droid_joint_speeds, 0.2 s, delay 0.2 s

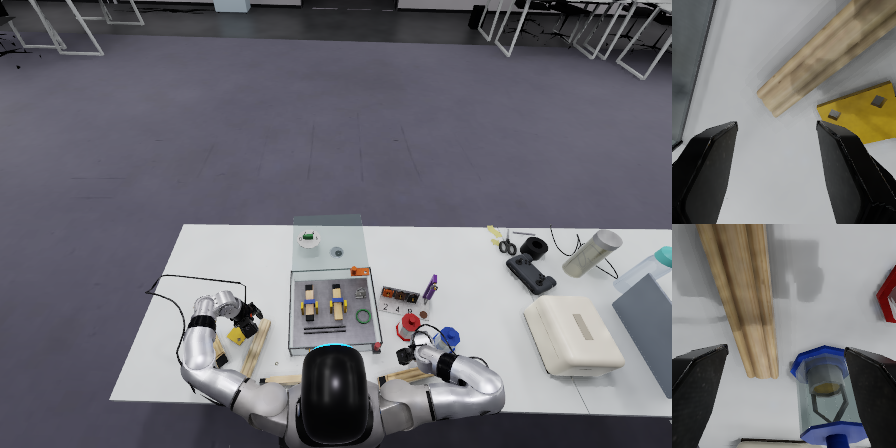R joints -49 -106 75 -51 -2 45 58, 162 -277 75, 7 -26 -96, 99 14 3, 60. L joints -77 79 -87 29 1 -66 -55, 274 240 106, 10 -25 -96, -49 83 -26, 42. Camera -108 13 1027, 65 -3 -76, -3 -100 2

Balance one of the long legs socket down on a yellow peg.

[0.15, 0.12, 0.17, -0.11, -0.49, 0.29, 0.12, 0.30, 0.00, 0.00, 0.00, 0.00, 0.00, 0.00, 0.00, 0.50]
